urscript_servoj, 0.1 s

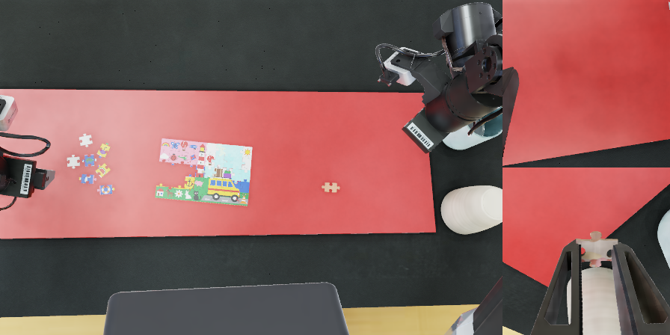R joints 2 110 -85 53 -2 -39, 342 -324 134, 1 -1 -100, 65 -76 1, 19. L joints -10 101 -44 7 1 2, 308 272 82, 27 -6 -96, -21 -98 1, 95. Camera 150 -3 852, 19 -9 -98, -4 -100 8
servoj([0.0327, 1.9206, -1.4852, 0.9292, -0.0315, -0.6820]) # right
rq_move(202) # right
servoj([-0.1814, 1.7599, -0.7693, 0.1188, 0.0164, 0.0330]) # left
rq_move(0) # left

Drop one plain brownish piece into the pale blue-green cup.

servoj([-0.1607, 1.9929, -1.6072, 0.9786, 0.0064, -0.8500]) # right
rq_move(208) # right
